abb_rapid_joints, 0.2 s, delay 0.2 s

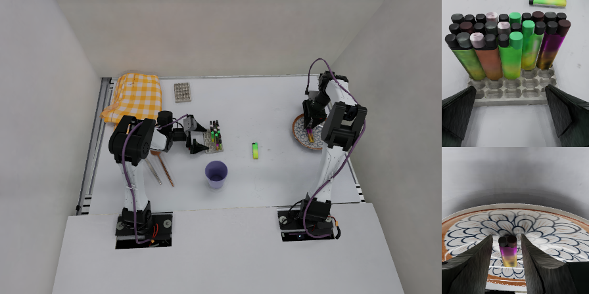R joints -15 137 118 -70 -5 -13, 420 -406 23, 2 9 -100, -3 -100 -9, 33. L joints -12 122 48 45 70 28, 361 74 27, 10 -98 -17, -99 -10 0, 90. Camera -153 38 917, 47 -3 -88, -4 -100 2
T_ROB_R: MoveAbsJ [-14.8,136.8,117.6,-70.0,-5.0,-12.7], vmax, fine, tool0;
T_ROB_R: g_MoveTo 33.4;
T_ROB_L: MoveAbsJ [-11.9,121.9,48.4,44.9,70.4,27.7], vmax, fine, tool0;
T_ROB_L: g_MoveTo 90.1;

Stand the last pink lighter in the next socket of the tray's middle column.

T_ROB_R: g_MoveTo 8.2;
T_ROB_L: MoveAbsJ [-12.2,122.2,48.1,42.7,68.7,28.8], vmax, fine, tool0;
T_ROB_L: g_MoveTo 89.6;
